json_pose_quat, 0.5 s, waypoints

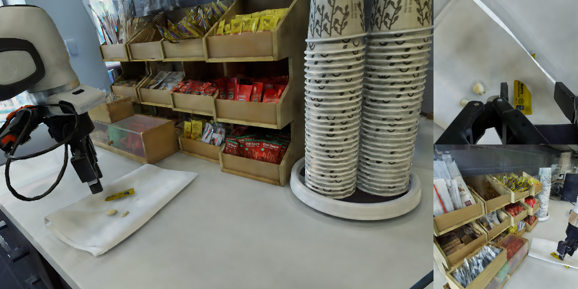R 416 68 51, 10 1 -100, 47 88 6, 57. Camera 206 -510 333, 66 65 -38, 66 -74 -12
{"arm": {"position": [0.416, 0.068, 0.051], "rotation": [0.046, 0.245, 0.968, 0.018], "gripper": 0.057}}

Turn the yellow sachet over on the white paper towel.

{"arm": {"position": [0.412, 0.064, 0.053], "rotation": [0.117, 0.229, 0.966, -0.027]}}
